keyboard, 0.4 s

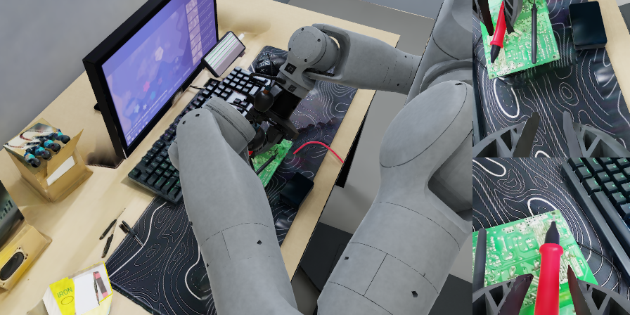R 24 787 646, -52 75 -42, -63 0 78, 33. L 4 692 493, 14 91 38, 74 16 -65, 24. Camera 852, 0 78 62, 100 0 0

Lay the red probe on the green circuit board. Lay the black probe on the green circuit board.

R> d3 r13 w2 z2
